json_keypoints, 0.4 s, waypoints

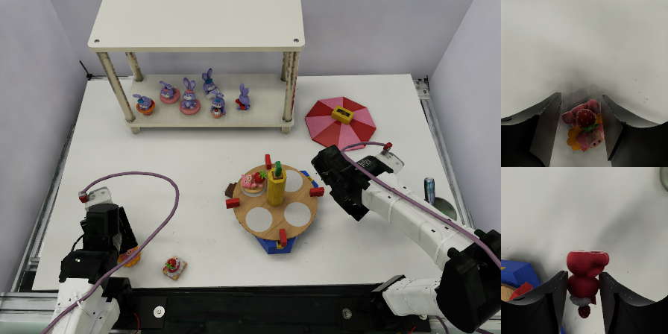R 239 -242 114, 43 -43 -79, -76 -65 -5, 33. L 169 341 43, 65 28 -71, 39 -92 0, 45. Camera -178 -6 942, 53 1 -85, 1 -100 -1
{"right": {"points": [187.4, -190.0, 209.1, 259.0, -224.7, 115.5, 218.6, -259.3, 112.5]}, "left": {"points": [92.1, 307.2, 128.4, 182.2, 310.8, 43.0, 156.8, 370.2, 43.1]}}

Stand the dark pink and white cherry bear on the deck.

{"right": {"points": [224.2, -198.6, 292.8, 251.0, -190.5, 175.0, 224.5, -208.5, 172.2]}, "left": {"points": [94.2, 306.8, 129.3, 189.3, 304.0, 46.3, 158.7, 376.1, 45.7]}}
